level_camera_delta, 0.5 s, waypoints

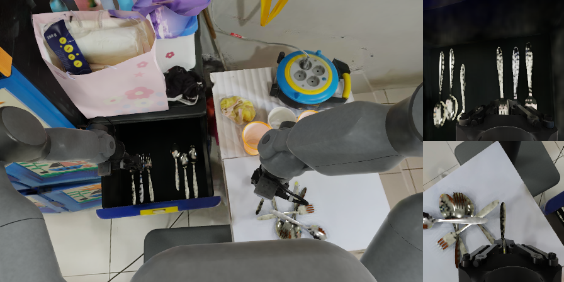R 150 911 196, 4 100 -5, -91 6 42, 6. L -253 1141 331, 26 97 1, -96 26 -4, 16. Camera 976, 0 93 36, 100 0 0

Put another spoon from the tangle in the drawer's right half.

R473500517500473503494 L500500500500500500501
